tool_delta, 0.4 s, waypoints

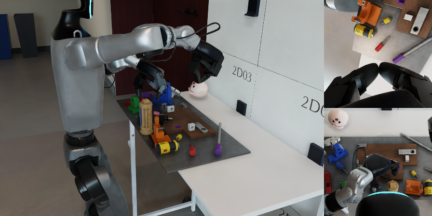R 115 293 859, -19 97 -15, 77 24 59, 0, tips -13 84 122, -12 91 121, -50 44 58. L -42 381 969, -14 90 -42, 92 -3 -38, 55, tips 13 51 125, 15 115 132, 46 41 54. Camera 514, 0 40 92, 100 -1 0

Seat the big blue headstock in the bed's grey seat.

R500500500500500500500t500500500i500500500 L570486461502525509509t500499500i500501500
